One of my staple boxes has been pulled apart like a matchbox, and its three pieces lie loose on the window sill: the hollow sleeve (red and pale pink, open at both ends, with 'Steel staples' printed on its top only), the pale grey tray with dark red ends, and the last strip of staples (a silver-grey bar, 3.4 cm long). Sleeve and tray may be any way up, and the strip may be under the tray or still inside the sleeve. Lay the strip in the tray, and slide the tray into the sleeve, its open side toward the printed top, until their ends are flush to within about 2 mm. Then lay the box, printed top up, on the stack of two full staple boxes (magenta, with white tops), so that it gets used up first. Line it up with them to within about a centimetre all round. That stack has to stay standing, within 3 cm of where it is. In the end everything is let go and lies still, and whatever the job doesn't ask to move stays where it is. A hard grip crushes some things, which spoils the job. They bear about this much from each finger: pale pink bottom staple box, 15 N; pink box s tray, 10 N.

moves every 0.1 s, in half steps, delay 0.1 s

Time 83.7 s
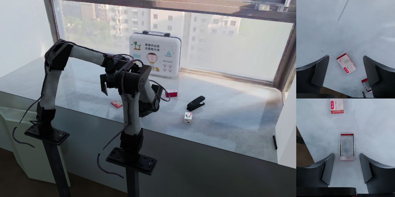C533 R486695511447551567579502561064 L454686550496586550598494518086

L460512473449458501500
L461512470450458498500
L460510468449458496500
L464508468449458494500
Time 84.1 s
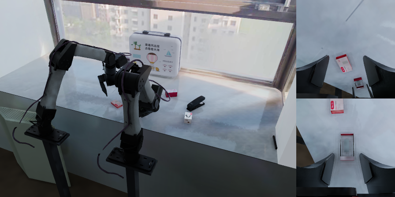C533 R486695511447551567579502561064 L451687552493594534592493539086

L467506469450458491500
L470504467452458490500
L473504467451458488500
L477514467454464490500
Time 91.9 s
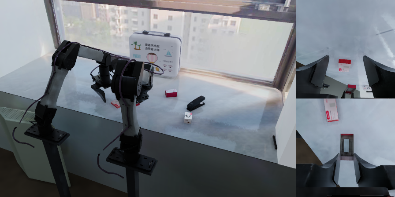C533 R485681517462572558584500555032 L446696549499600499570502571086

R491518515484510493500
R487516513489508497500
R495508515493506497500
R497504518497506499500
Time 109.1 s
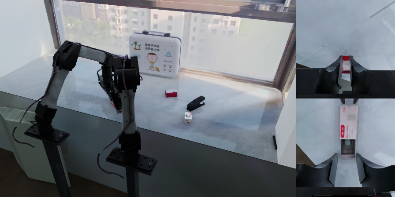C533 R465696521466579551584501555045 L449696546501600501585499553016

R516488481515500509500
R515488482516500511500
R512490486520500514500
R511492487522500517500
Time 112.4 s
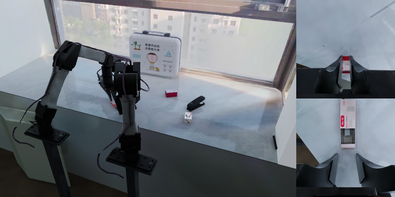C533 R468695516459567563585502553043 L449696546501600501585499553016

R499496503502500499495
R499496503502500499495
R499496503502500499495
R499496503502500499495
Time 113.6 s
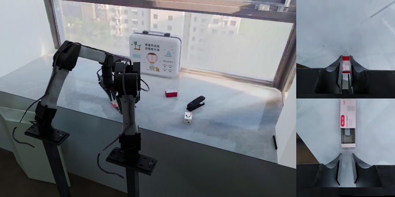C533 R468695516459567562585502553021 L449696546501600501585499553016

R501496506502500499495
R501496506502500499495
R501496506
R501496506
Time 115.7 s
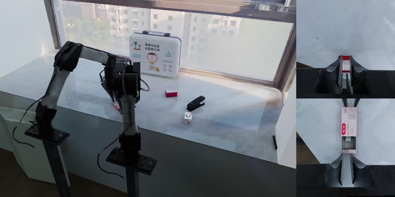C533 R468695516459567562584502554015 L454696542500600501585500552016

R499496503 L507500470494500506500
R499496503 L507500473494498506500
R499496503 L505500474494498506500
R499496503 L506498471494498506500
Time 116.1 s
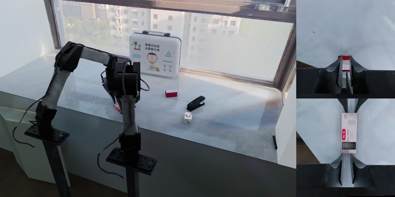C533 R468695516459567562584502554015 L456696539500600500586500552016

L507500470494498506500
L504500472494500506500
L502500473494500506500
L502500473494498506500
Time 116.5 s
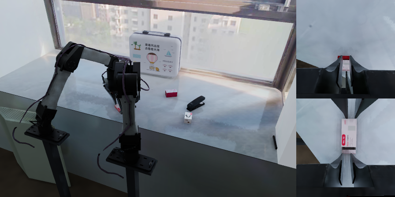C533 R468695516459567562584502554015 L457696537499600500586501552016

L502500473494498506500
L503500470494500506500
L503500470493500507500
L501500471493500507500
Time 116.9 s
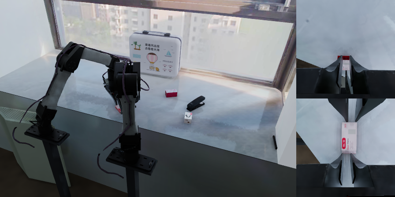C533 R468695516459567562584502554015 L459696535499600499585501552016

L499500475494498506500
L497498480494498506500
L497500483494498506500
L495500484494500506500
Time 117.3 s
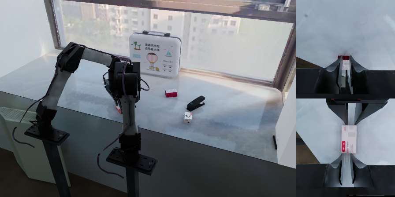C533 R468695516459567562584502554015 L459696534498600499585502552016

L496500486496500505500
L498500485496500505500
L498500485496500505500
L496500486496500505500
L496500486496500505500
L498500485496500505500
L496500486496500505500
L498500485496500505500
L498500485496500505500
L496500486496500505500
L498500485496500505500
L498500485496500505500
L498500485496500505500
L496500486496502505500
L496498486496502505500
L496500486496502505500
L496498486495502503500
L498500485495502503500
L496500486496502505500
L496500486496502505500
L496500486496502505500
R507496489500500500540 L492498495496502505500
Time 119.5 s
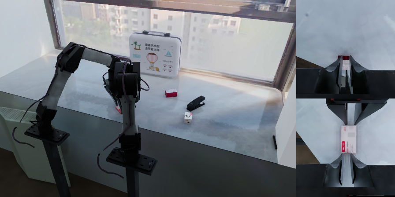C533 R468695516459567562584502554015 L459696533498600499585502553016

R514490477500500500540 L486498504496502505500
R520468471500508500540 L476468519
R522454463497516499533 L469440533
R514474466490526499526 L449438543
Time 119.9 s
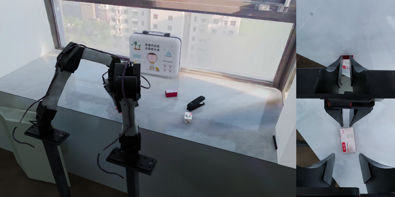C533 R469689516460564566585500553069 L458694533496600497585505553016

R512502474483536499510 L424452541
R510524482480542498500 L413462530
R507526489480544498500 L411460526
R511518498485548498500 L411460526501506497500
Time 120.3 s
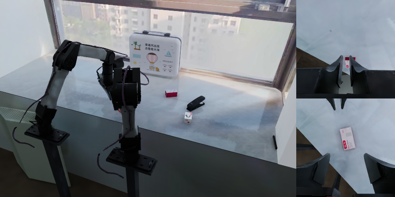C533 R469685513469566569592501540086 L446689541496600495584506555016

R514512503489548497500 L415464526501508497500
R515506509491556496500 L420468526502508499500
R516504511491562496500 L425470522502508499500
R516506511489566497500 L437472515502508499500
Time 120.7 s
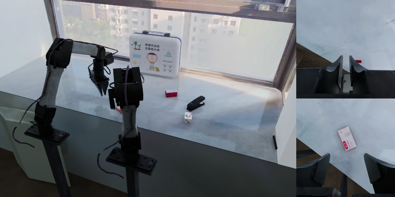C533 R468684514481568571597502525086 L435686546496600495583506555016

R518512510486570497500 L446474512502508499500
R520516506486570497500 L460476508502508499500
R522516505485572495500 L467478504502508499500
R524516502487572494500 L477480500502506499500
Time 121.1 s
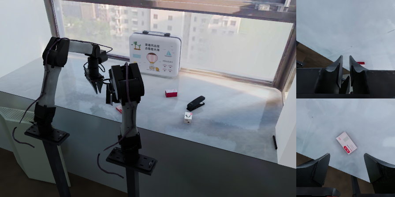C533 R466682517499570571600503498086 L429685548497600495584505554016

R526514501487572494500 L481480500
R526516496487572494500 L487480498
R526516493487572494500 L487482498
R525518492487570494500 L487482498
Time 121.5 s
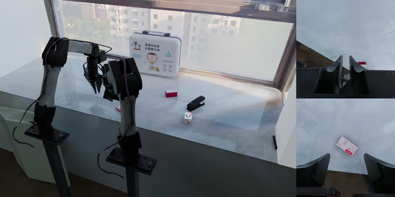C533 R465680521518573566595504469086 L428685548497600495585506553016

R526520489486570492500 L487482498
R527520486486568492500 L487482498
R526518484485568491500 L487482498
R527518479485568491500 L488480500
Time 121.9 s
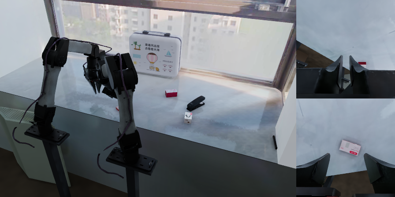C533 R464679524535576554579506439086 L427685548497600495585506552016

R527518479484566489500 L491482501
R530530472484552486500 L495490499
R531542467485538483500 L497496499
R532546464485526483500
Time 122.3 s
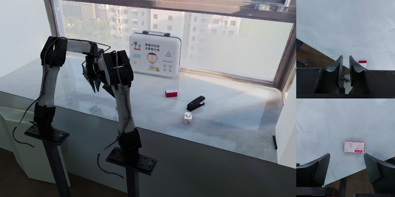C533 R463680525545579542561507421086 L426683548497600496585505552016

R529542471487520482500
R526540477490516483500
R524538481490514483500
R525536483490512483500
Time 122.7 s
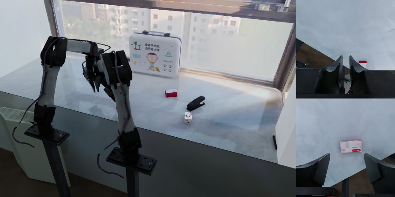C533 R464683524547580538556506417086 L426683548497600496585505552016

R525532483491510482500
R524526481491508482500
R525522480491506482500
R525522480490504480500
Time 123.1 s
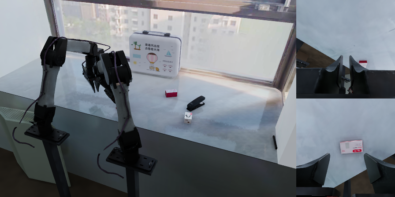C533 R464685524548580536553507416086 L426683548497600496585505552016

R525522480489504481500
R525522480489504481500
R525522480489504481500
R525520480489502481500
R525520480489502481500
R522516482490502483500
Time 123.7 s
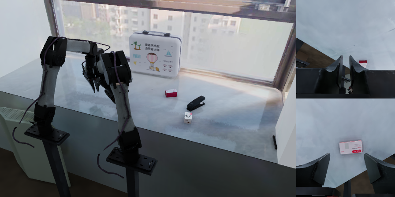C533 R464686524549580535553505415086 L426683548497600496585505552016

R518512484493502485500
R518512484493502485500
R517512485493502485500
R517512485492502486500
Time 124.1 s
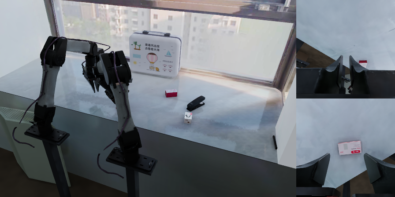C533 R465686524550579535553504415086 L426683548497600496585505552016

R517512485493502488500
R518512487493502488500
R517512485493502488500
R517512485493502488500
R518512487493502488500
R517512485493502488500
R517512485493502488500
R517512485493502488500
R517512485493502488500
R517512485493500488500
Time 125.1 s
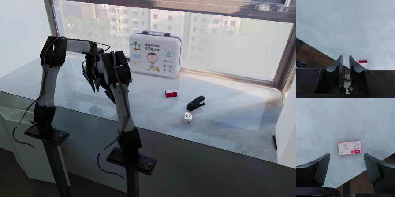C533 R465686523551579534552503415086 L426683548497600496585505552016

R516512488494500490500
R513508490495500491500
R510508489496500493500
R510508489496500493500
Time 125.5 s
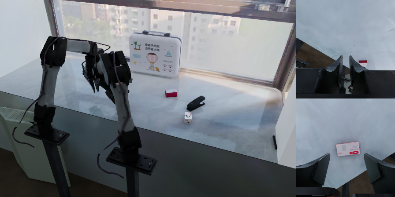C533 R466686523552578533552502415086 L426683548497600496585505552016

R508508490496500493500
R508508490496500493500
R508508490496500493500
R508508490496500493500
R508508490495500496500
R506508491495500496500
R506508491495500496500
R506508491495500496500
R506508491495500496500
R509512495495490496500
R510516501497480495500
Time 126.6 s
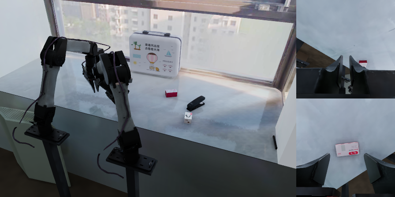C533 R466686523553578533552500415086 L426683548497600496585505552016

R509518504498476497500
R504516507501480497500
R501508513505486501500
R499506514507492503500
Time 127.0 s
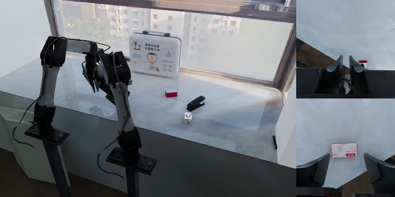C533 R467690522553578535560496420086 L426683548497600496585505552016

R501510509507494503500
R502514508505496504500
R503518505504496502500
R501518506504496502500
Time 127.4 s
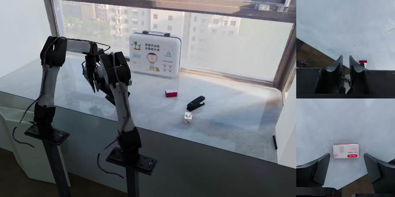C533 R466692522552577536561497421086 L426683548497600496585505552016

R503520505
R503518505
R505516504
R504512502
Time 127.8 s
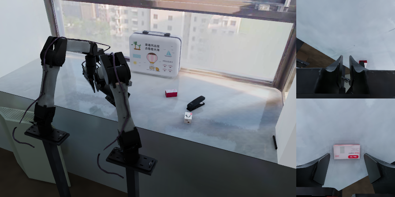C533 R466693523551577537561498421086 L426683548497600496585505552016

R505512501
R505514501
R505514501
R505514501
R504514500
R504514500
R504510500
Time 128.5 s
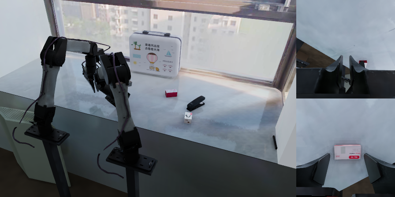C533 R466693523551577538561498421086 L426683548497600496585505552016

R505508501
R505508501
R504508500
R504508500
R504508500
R504508500
R504508500
R504506500
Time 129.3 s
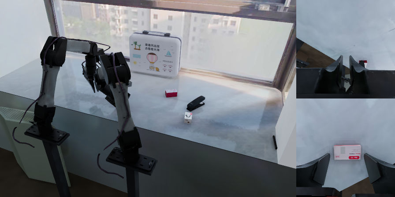C533 R466694523551577538562498421086 L426683548497600496585505552016

R503504501
hold
hold
hold
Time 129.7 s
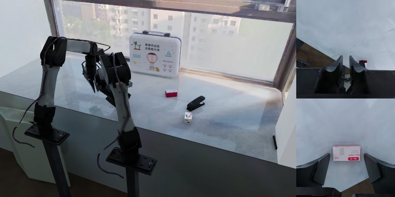C533 R467694523551577538562498421086 L426683548497600496585505552016

R501504502
R502508503
R501508502
R500506500
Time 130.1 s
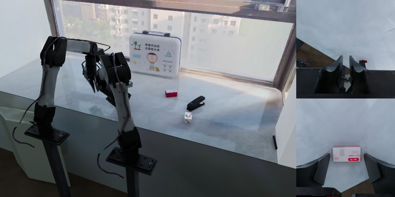C533 R467695523551577538562498421086 L426683548497600496585505552016

R497504499
hold
hold
R498502501498500501495
R498502501498500501495
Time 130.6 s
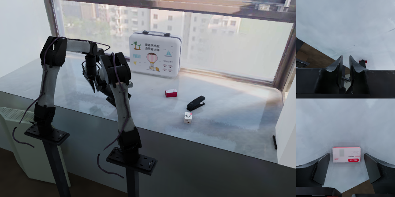C533 R467695523551577538562498421086 L426683548497600496585505552016

R498502501500500500495
R498500501501500502495
R498498501501500502495
R498498501501500502495
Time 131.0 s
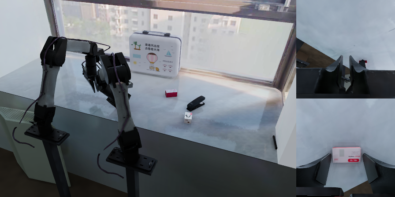C533 R467695523551577538562498421078 L426683548497600496585505552016

R498498501500500500495
R498498501500500500495
R498498501500500500495
R498498501500500500495
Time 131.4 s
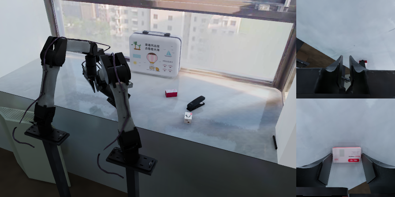C533 R467696523551577538562498421071 L426683548497600496585505552016

R498498501500500500495
R498498501500500500495
hold
hold
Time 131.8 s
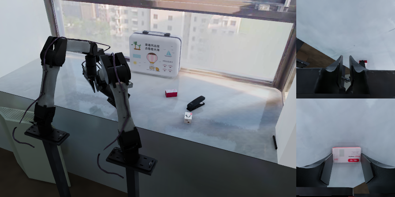C533 R467696523551577538562498421067 L426683548497600496585505552016

hold
R509460506500494500500
R518422510500490500500
R545418524501480502500
R564420536504470502500
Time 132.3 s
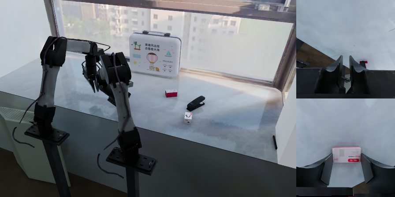C533 R469694524550578537564496423067 L426683548497600496585505552016

R564438536507468503500
R561458538507460503500
R557470540504454502500
R549468543507456503500
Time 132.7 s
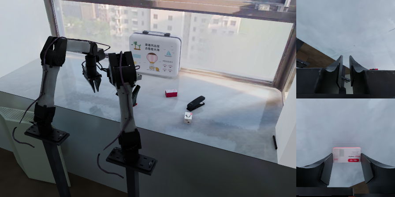C533 R481687528545579541572495431067 L426683548497600496585505552016

R552458550511454503500
R552452555514450503500
R546454552515454505500
R551452553516454504500
